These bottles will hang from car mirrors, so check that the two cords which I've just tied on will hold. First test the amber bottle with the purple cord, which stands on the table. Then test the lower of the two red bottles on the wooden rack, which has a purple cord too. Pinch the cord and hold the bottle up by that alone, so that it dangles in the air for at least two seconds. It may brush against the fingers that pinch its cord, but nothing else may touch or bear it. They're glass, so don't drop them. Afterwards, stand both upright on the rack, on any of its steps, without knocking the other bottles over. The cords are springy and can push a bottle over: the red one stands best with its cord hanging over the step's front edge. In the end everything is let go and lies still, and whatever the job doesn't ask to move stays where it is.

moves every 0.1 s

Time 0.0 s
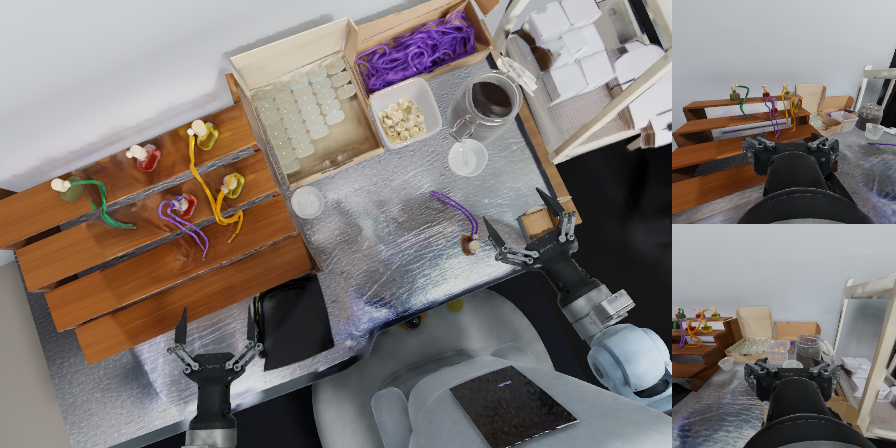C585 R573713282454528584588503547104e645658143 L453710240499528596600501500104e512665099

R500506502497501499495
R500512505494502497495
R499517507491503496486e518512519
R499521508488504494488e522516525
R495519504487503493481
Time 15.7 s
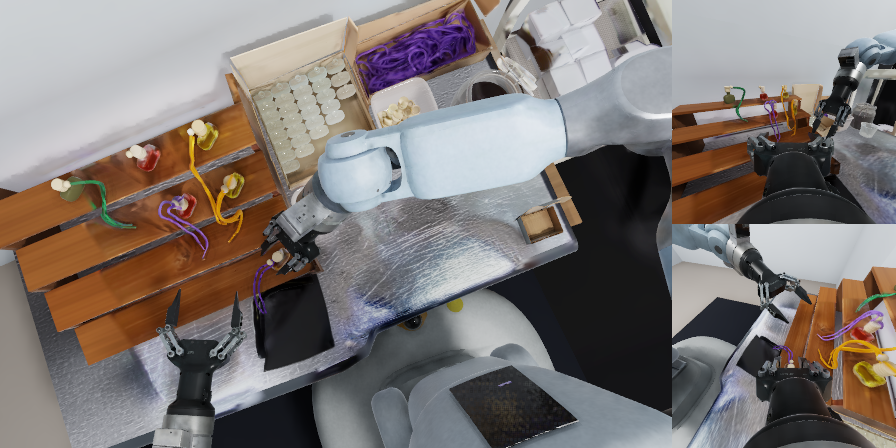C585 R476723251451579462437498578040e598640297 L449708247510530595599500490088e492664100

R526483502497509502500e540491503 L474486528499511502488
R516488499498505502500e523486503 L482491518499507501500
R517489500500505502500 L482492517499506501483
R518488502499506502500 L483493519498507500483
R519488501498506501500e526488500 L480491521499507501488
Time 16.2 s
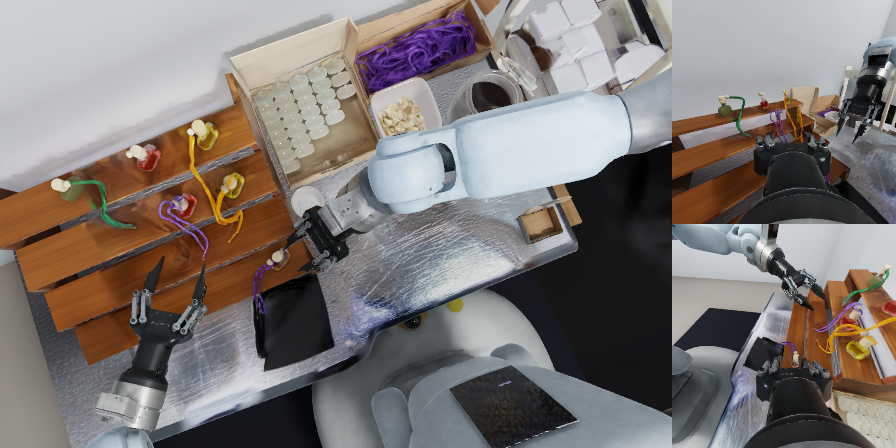C585 R485716253444576466448500586040e613637298 L441703257523533592597500475066e471666108

R514490500499505501500e517483500 L484493516499506501500
R512492501500503501500 L487495513499504501500
R510495501500503501500 L490496511499503501492
R507495500 L492497509499503500492
R506496499500502501500e503482501 L493498507499503500494
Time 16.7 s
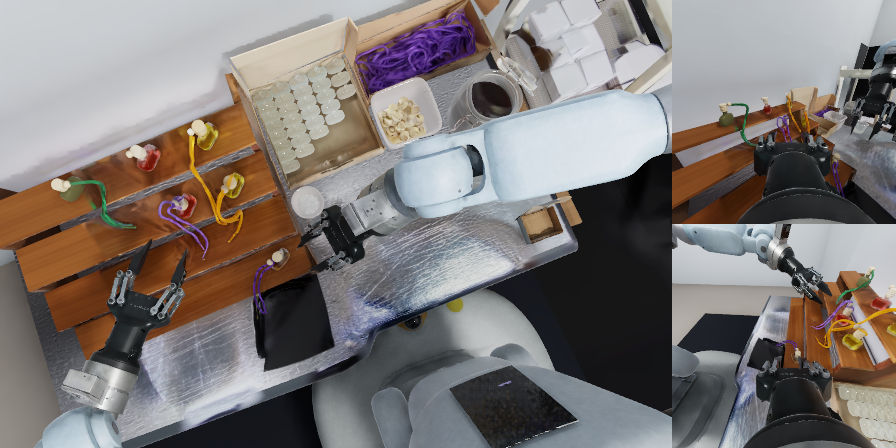C585 R490713253440574469454500589040e620632297 L436701263530534589595500468057e460665114

R505496500e501478502 L494498507
R506498502501501500500 L494498507500502500500
R505497501 L495497507
R505497501499502500500e503487500 L493497506500502501500
R503498501e501488500 L497499504
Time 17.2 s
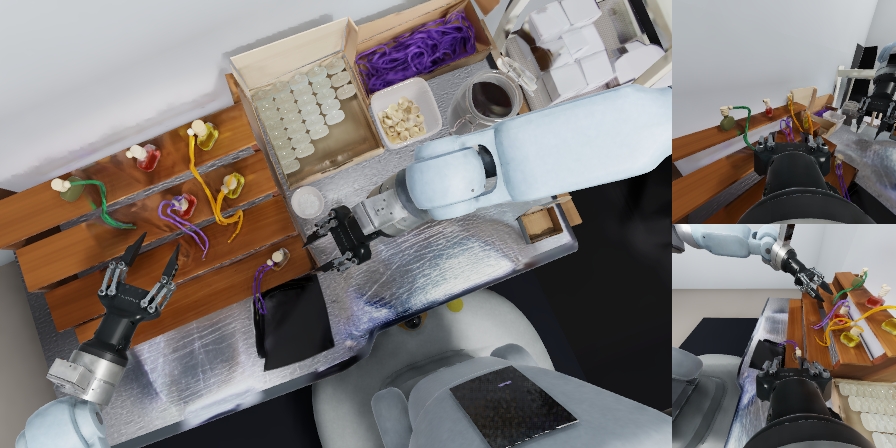C585 R492711253439573470457501590040e621626298 L434700265533535588594500465057e455665117

R502500502 L497500502
L499500501
hold
hold
hold
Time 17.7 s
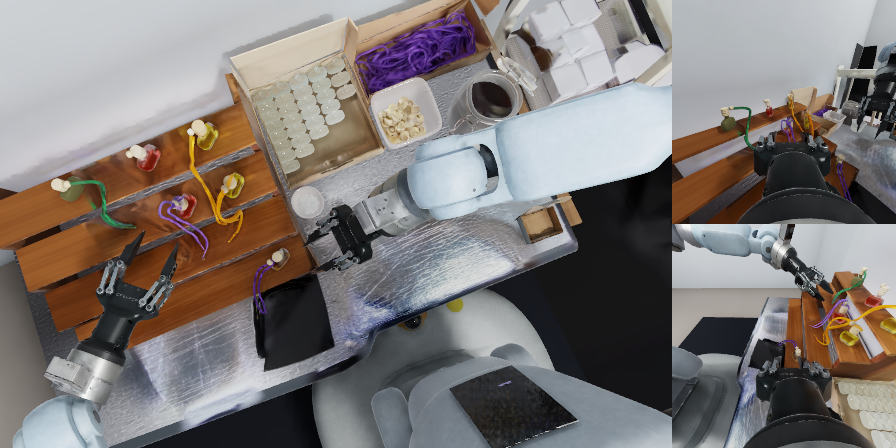C585 R492712253439574470457500590040e621624298 L434700266533535588593501464057e454664118

hold
hold
hold
hold
L503503506
L505505511
